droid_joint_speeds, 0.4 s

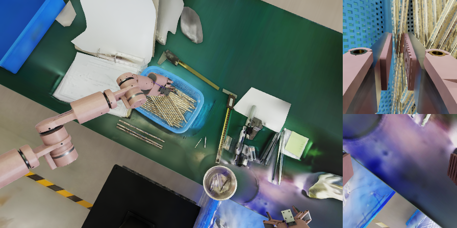R joints -72 53 120 -130 56 136 -17, 393 -437 134, 32 0 -95, 65 -73 22, 81. L joints -156 -105 123 -16 -34 47 69, 663 123 32, 38 -29 -88, -88 16 -44, 11. Camera 354 -33 1045, 20 10 -98, 44 -90 0

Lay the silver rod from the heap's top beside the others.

[0.00, 0.00, 0.00, 0.00, 0.00, 0.00, 0.00, 0.00, 0.20, 0.09, -0.01, -0.46, 0.18, 0.19, -0.17, 0.86]
